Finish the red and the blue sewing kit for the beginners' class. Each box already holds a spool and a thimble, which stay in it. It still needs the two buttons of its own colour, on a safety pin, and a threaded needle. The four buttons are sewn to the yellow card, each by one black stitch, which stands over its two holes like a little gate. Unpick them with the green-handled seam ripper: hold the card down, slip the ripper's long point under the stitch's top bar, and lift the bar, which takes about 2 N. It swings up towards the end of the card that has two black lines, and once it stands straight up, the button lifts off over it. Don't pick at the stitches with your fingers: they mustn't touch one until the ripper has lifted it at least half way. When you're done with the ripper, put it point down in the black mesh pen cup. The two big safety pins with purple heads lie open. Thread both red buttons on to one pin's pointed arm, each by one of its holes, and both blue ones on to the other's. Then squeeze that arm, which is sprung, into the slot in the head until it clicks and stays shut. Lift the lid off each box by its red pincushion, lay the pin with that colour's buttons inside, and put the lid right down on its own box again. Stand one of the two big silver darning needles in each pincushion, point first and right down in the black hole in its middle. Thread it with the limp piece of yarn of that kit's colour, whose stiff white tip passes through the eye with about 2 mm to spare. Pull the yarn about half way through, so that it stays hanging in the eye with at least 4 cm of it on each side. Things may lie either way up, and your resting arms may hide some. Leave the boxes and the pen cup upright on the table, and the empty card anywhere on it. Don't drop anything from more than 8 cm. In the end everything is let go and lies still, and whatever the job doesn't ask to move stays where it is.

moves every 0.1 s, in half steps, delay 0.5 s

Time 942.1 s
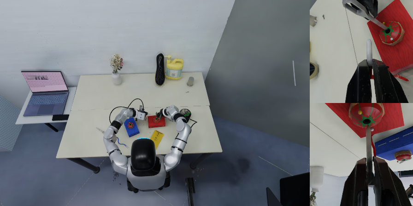C558 R499774395441578521467500406005e535718345 L481768398575558530480564426005e427739343

R497504501501502498497
R499506502
R499508502
R498508499
R497508501
R499504502
hold
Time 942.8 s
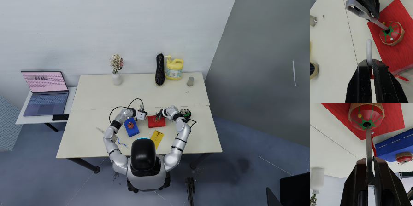C558 R498775395442578521466500406005e534718346 L481768398575558530480564426005e427739343

hold
hold
R498504499
R498510499
R497514501
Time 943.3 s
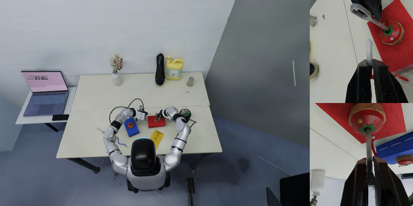C558 R498777395442579521465500406004e534719346 L481768398575558530480564426005e427739343

R498516499
R500510500
R500510500
R500512500
R500510500
R499504502
hold
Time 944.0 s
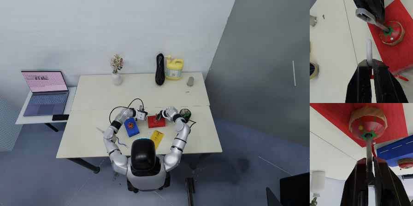C558 R498779395442578522465500406004e534721346 L481768398575558530480564426005e427739343

hold
hold
hold
R499502497501500498521 L516512504500504500496
R499502497501500498521 L532522511500508500496
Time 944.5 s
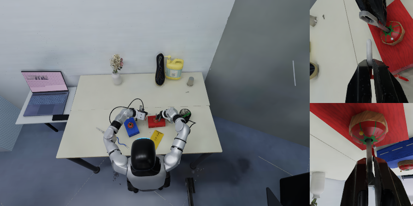C558 R498781395442578522465500406004e534722347 L481768398575558530480564426005e427739343

R499502497498500499514 L534520505500506500496
L519512501
R519474497 L510504497
R531454489 L505506498
R535448484497502501500 L497504501
R521472480
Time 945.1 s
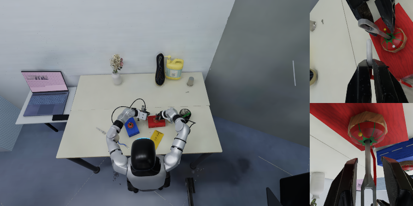C558 R498781395442578522465500406023e534722346 L486770398577558527479564426005e431740344

R514484486488508508500
R509488489483516515500
R504490491479526524500
R500492494478530528500
R496496494475530529500
